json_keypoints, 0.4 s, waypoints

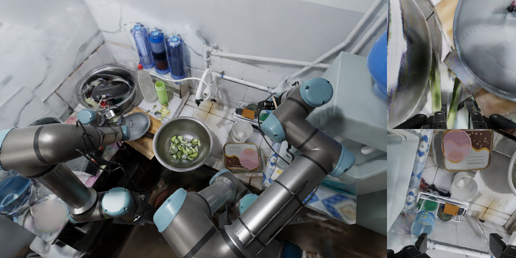R 370 -350 426, 47 -1 -88, 1 100 0, 88. L 482 528 51, 42 11 -90, -76 -51 -41, 28. Camera -114 -50 1077, 49 3 -87, 6 -100 -1
{"right": {"points": [314.2, -349.4, 532.3, 369.6, -403.9, 426.2, 371.1, -296.4, 426.2]}, "left": {"points": [432.0, 514.2, 159.4, 463.9, 515.8, 41.3, 499.9, 539.9, 61.0]}}

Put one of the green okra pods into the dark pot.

{"left": {"points": [443.5, 524.2, 129.0, 475.4, 524.8, 10.9, 511.4, 549.6, 30.4]}}
